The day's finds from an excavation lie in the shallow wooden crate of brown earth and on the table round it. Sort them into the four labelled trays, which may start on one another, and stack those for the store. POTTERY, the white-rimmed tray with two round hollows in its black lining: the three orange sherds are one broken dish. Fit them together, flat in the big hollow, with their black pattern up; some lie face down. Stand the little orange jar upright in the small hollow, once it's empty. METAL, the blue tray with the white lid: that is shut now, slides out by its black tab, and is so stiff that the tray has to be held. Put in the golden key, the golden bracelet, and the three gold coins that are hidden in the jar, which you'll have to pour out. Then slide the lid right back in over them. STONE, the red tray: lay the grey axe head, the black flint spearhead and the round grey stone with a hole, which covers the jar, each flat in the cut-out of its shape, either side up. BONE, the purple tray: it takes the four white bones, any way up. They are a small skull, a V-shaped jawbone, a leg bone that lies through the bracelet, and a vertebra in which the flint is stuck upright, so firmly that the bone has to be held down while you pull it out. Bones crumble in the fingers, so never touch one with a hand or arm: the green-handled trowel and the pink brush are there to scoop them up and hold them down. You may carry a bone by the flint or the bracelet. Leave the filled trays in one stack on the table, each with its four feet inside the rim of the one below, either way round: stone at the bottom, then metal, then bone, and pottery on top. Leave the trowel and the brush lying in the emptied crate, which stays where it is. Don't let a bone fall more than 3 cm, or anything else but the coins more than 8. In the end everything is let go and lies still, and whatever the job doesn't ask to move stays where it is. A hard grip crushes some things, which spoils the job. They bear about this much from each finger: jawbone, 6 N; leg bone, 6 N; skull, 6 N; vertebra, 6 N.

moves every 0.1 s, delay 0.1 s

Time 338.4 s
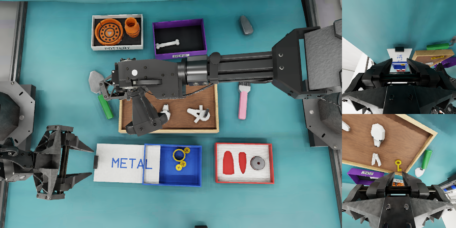C578 R474657302494597524405502469023 L449650246548588495507502600047

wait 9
R500503500
R500507501
R501513501
R501515502
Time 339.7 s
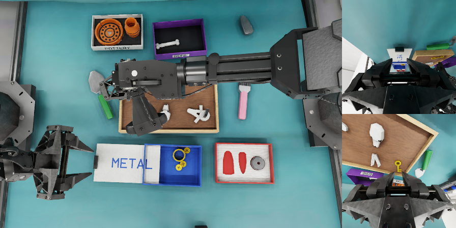C578 R474658302494597524405501469023 L449650246548588495507502600047

R502515502
R501510502
R501508502
R502508502
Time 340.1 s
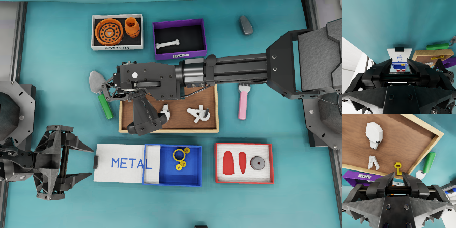C578 R474662302494597524405501468023 L449650246548588495507502600047

R501509502
R502509502
R502508500
R501507501
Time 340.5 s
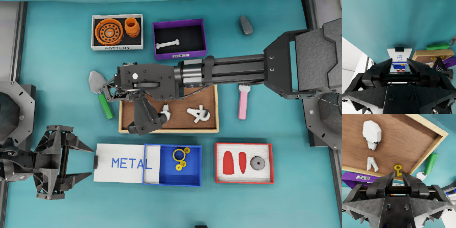C578 R474664303493597524405501468023 L449650246548588495507502600047

R501505500
R502504500
R502501500
R502501500
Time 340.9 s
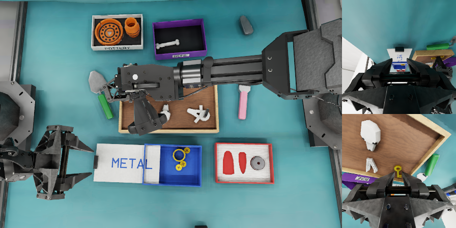C578 R474666303494597524405502468023 L449650246548588495507502600047

R502501501
hold
hold
hold
R500500500500499500478
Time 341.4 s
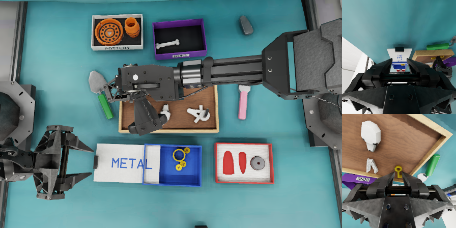C578 R474666303494597524405502469023 L449650246548588495507502600047

R500499501500499500478
R501500501500500499490
hold
hold
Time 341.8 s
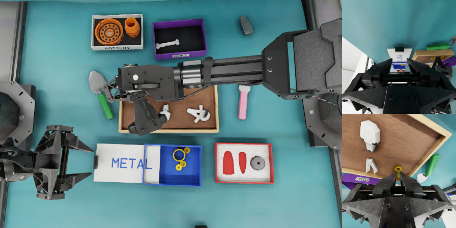C578 R474666303494597524405502469005 L449650246548588495507502600047

hold
hold
hold
hold
hold
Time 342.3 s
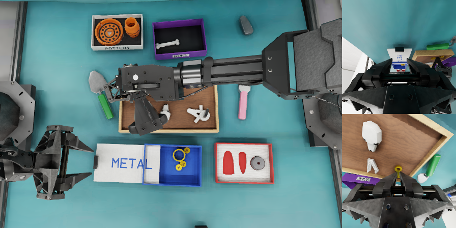C578 R475666303495597524405503469005 L449650246548588495507502600047

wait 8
R500496499
R500493497500499501496
R503486491500496501496
R506479485500493500496
R512473475500488500496
R516469465499484501496
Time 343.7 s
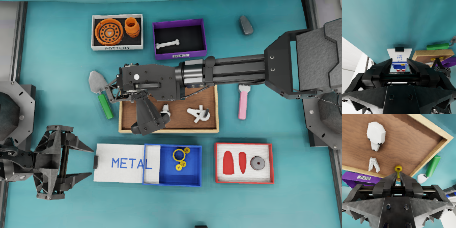C578 R476664302495597524407504465005 L449650246548588495507502600047

R513476469499487502496
R514479468499486502496
R518481466500483501496
R516483470500485501496
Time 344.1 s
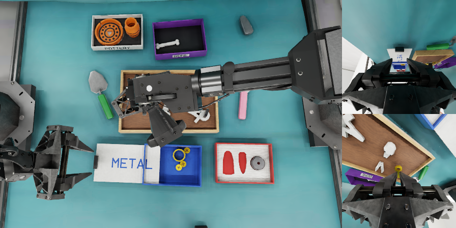C578 R481659293491597522414504449005 L449650246548588495507502600047

R517485465500484501496
R520488463499482500496
R517490470499486500496
R517491468500485501496
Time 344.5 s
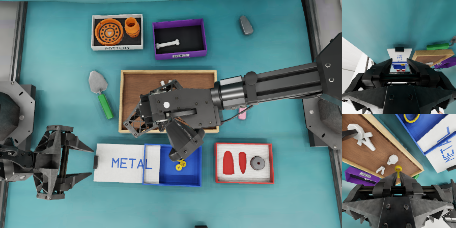C578 R486656283488597519425504433005 L449650246548588495507502600047

R520494465500482501496
R517495472500486501496
R518495469500485501496
R520495466500482501496
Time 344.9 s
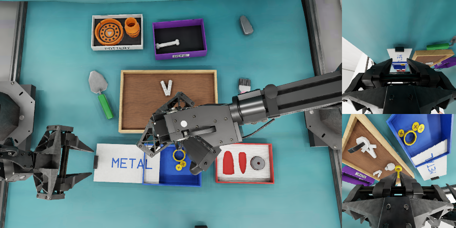C578 R491655273484597517438503421005 L449650246548588495507502600047

R516495473500486500496
R518498469500485500496
R521501467500482500496
R517500474500486501496
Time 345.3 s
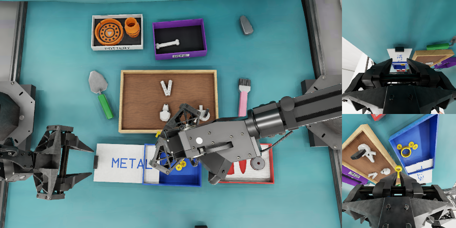C578 R497655264481597514454504411005 L449650246548588495507502600047

R518502471500485501496
R519504472500484500496
R518504475500486500496
R516504476500488501496
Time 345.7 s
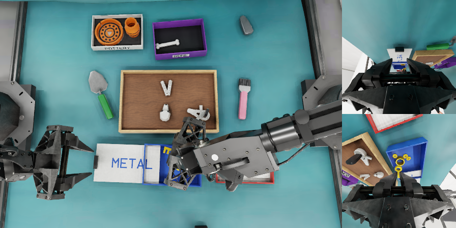C578 R502657256479597510471504404005 L449650246548588495507502600047

R514504480500489501496
R513504481500489500496
R512504484500491500496
R510502489500494500496
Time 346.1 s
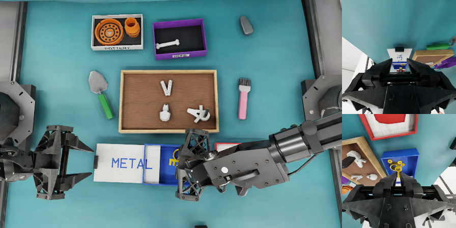C578 R505659250477597507483503402005 L449650246548588495507502600047

R509501490500495500496
R509503491500496500496
R509503490500495500496
R509504490500495500496
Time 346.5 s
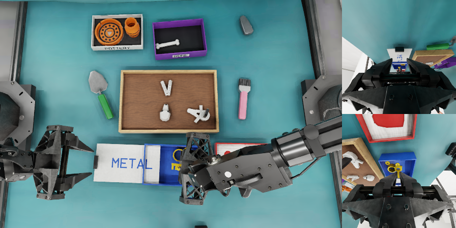C578 R506661247477597506487503401005 L449650246548588495507502600047

R508503492500496500496
R507504494
R507505495
R507504496
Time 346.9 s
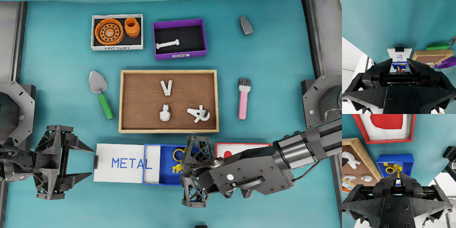C578 R507661246476597505490503401005 L449650246548588495507502600047

R507503497
R508504497
R507503498
R507503496
R505502498
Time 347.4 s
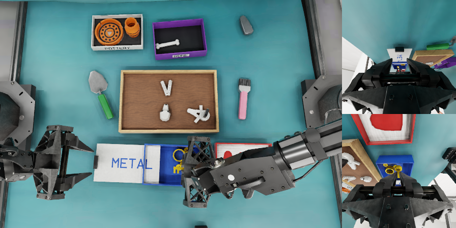C578 R508662246476597505491503400005 L449650246548588495507502600047

R503501498
R501500500
hold
hold
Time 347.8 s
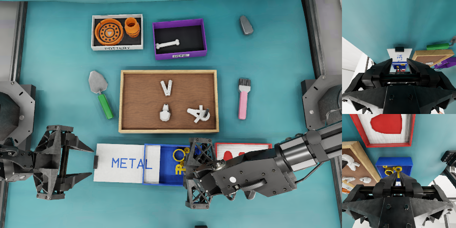C578 R509663245477597505492504400005 L449650246548588495507502600047

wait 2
R500503500
R500506500
R500509501
R500512501
R501514501
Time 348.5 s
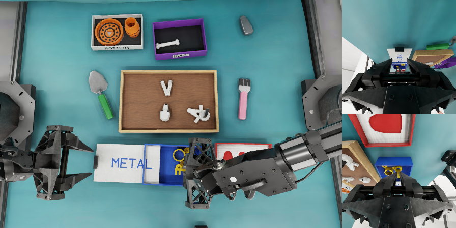C578 R508663245475597505492503400005 L449650246548588495507502600047

R502515501
R502514502
R503514501
R503513501
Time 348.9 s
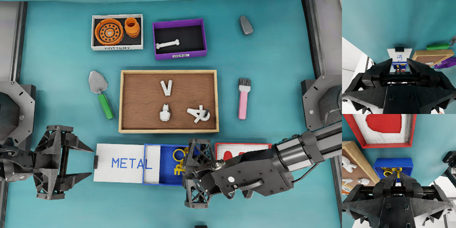C578 R508665245475597505492503400005 L449650246548588495507502600047

R502510501
R503508501
R502507502
R503508501
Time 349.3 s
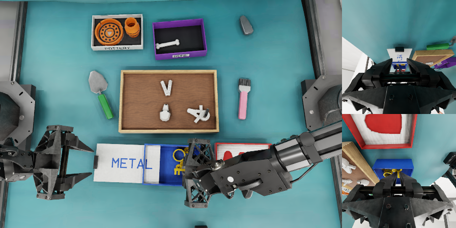C578 R508667245475597505492503400005 L449650246548588495507502600047

R502506501
R501503500
hold
hold
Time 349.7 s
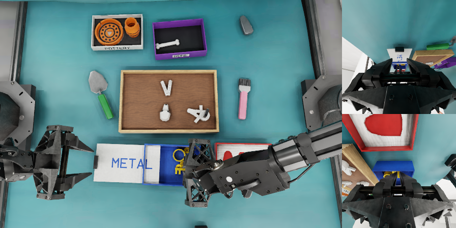C578 R508668245476597505492503400005 L449650246548588495507502600047

hold
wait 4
R499500500500500500514
R500499500500500500509
R500499499500500500506
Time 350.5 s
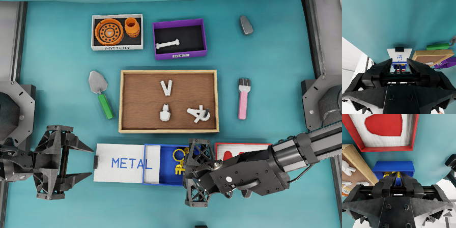C578 R509668245476597505492503400011 L449650246548588495507502600047

hold
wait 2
R500498500
R499497500
R499484500
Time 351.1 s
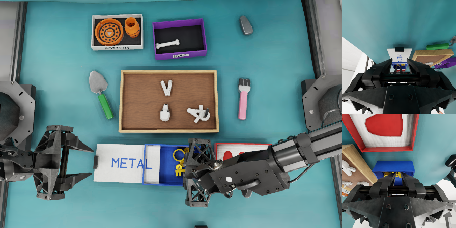C578 R509668245477597506492504400014 L449650246548588495507502600047

R499473499
R497467498
R496468498499499503500
R496478498499499502500
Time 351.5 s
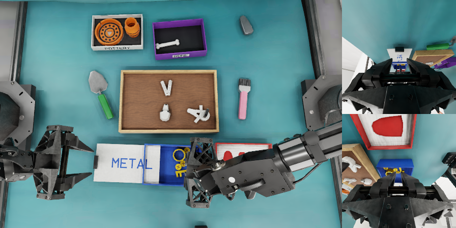C578 R510663246479597507491505401014 L449650246548588495507502600047

R495484498499499503500
R496490499
R496490499
R496490498
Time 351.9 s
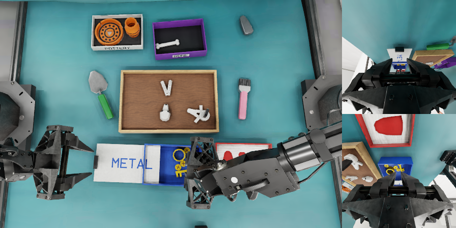C578 R510661246478597506491505400014 L449650246548588495507502600047

R496491498
R497493498
R498496499
R499497499
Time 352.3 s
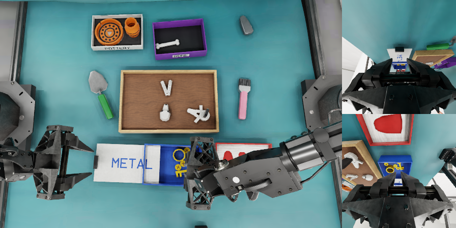C578 R509659245477597506491504400014 L449650246548588495507502600047

hold
hold
hold
hold
R501496505500501499532
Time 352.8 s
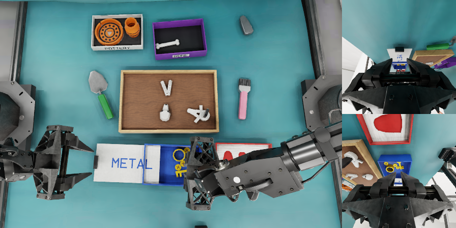C578 R509658245476597506491504400014 L449650246548588495507502600047

R503492509499502499532
R508482521499505499520
R512475533500507498500
R518479541500509496500
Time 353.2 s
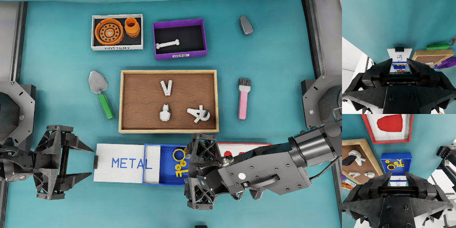C578 R509653247476597505490502401046 L449650246548588495507502600047

R521486543500510495500
R521491541500510495500
R522497542500510495500
R523503542500511495500
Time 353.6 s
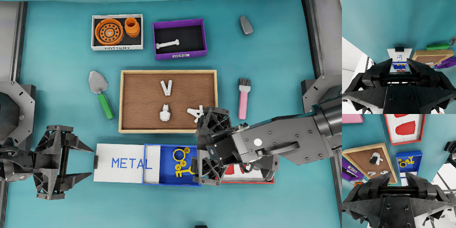C578 R514646260478597506480502402046 L449650246548588495507502600047

R523506544500512494500
R517506531500508495500
R518507532500509495500
R521508534499510495500
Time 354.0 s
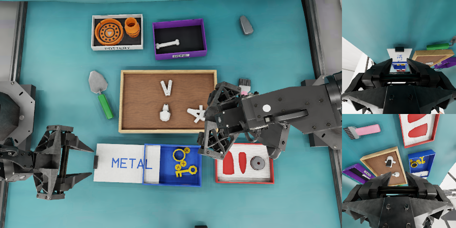C578 R519645272482598508470502405046 L449650246548588495507502600047

R523508541499512495500
R518508532499510495500
R519508531499510495500
R522509533499511495500
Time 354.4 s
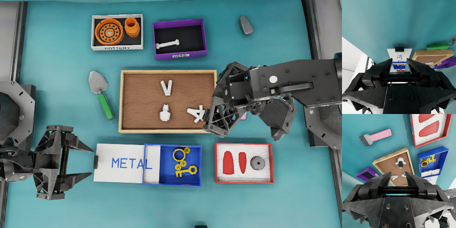C578 R523644283485598509460502409046 L449650246548588495507502600047

R524509540499514495500
R520509531499511495500
R520508529499511495500
R522509531498512494500
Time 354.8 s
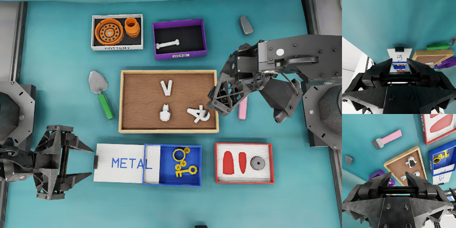C578 R528644295488599510448502414046 L449650246548588495507502600047

R524509539497514494500
R519509530498511495500
R521509529498512495500
R522508530498513495500
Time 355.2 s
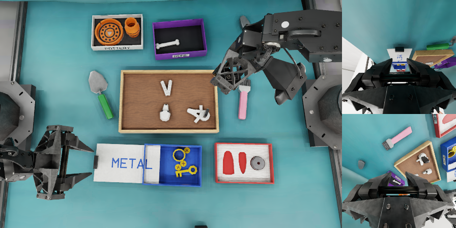C578 R533644306491599509438502422046 L449650246548588495507502600047

R525508538497515495500
R521509528497511495500
R520509526497511496500
R521509529496513496500
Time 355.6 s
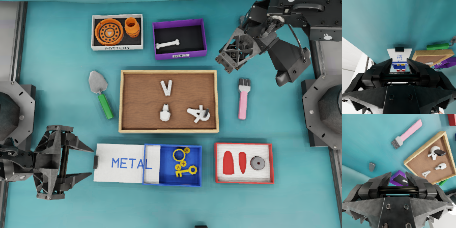C578 R538644316495599509428502431046 L449650246548588495507502600047

R524509537496515495500
R518508528497512496500
R516509527497511496500
R516511529496512496500
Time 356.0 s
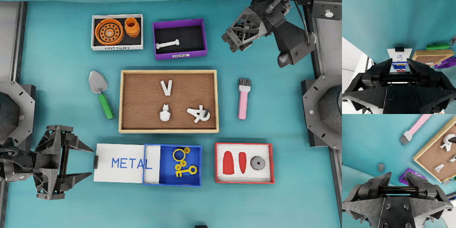C578 R543644327497600507419502442046 L449650246548588495507502600047

R521512538496515496500
R516511527496511496500
R515517524496509497500
R515524524496509497500
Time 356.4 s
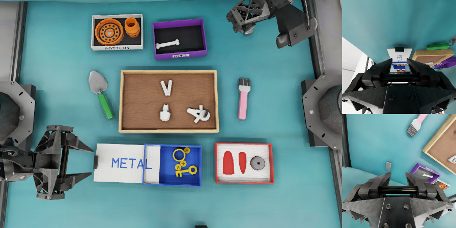C578 R548646337500600505412502453046 L449650246548588495507502600047

R518526529496512497500
R513520521497509497500
R510521515497506497500
R508522512497505498500
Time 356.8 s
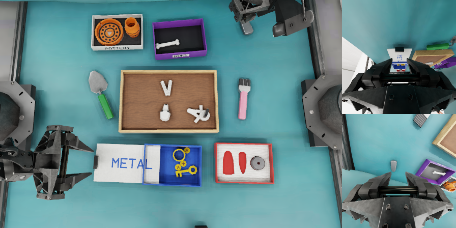C578 R551651345501600504408502461046 L449650246548588495507502600047

R509523511496505498500
R510522510496505498500
R508519508497504498500
R506517506497504498500
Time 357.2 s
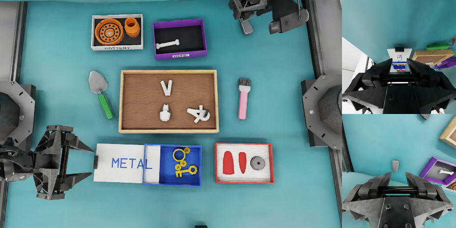C578 R553655349501600502406502465046 L449650246548588495507502600047

R505513504498503498500
R506513504498503498500
R507514504498503498500
R507515504497504498500
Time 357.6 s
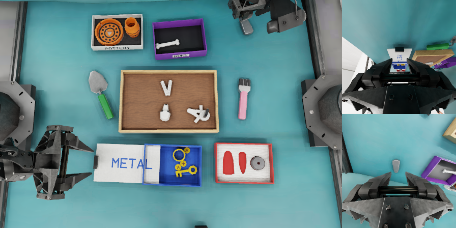C578 R553657351501600502406502466046 L449650246548588495507502600047

R507514505497504498500
R506512503498503498500
R506511501498502498500
R505509500498502498500
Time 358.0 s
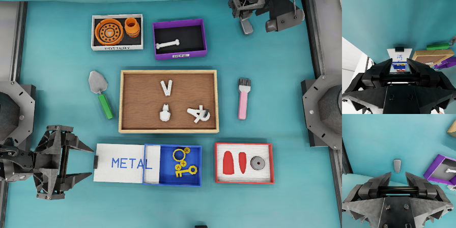C578 R553659352502600502405502468046 L449650246548588495507502600047

R506509499497502498500
R506509499497502498500
R506509499497502498500
R505507499498502498500
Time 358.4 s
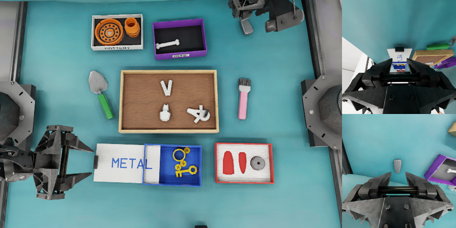C578 R554660352502600501405502468046 L449650246548588495507502600047

R502504498
R502502499
hold
hold
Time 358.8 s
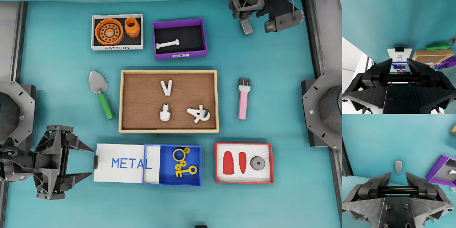C578 R555661352503600500405503469046 L449650246548588495507502600047

hold
R501505499
R501508499
R501512498
R502514496500499500500
R502514495
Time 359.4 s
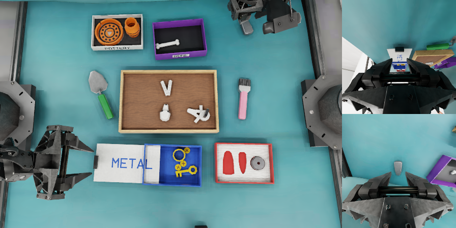C578 R554664352503600500405503470046 L449650246548588495507502600047

R502509496
R501508496
R501508497
R501510497
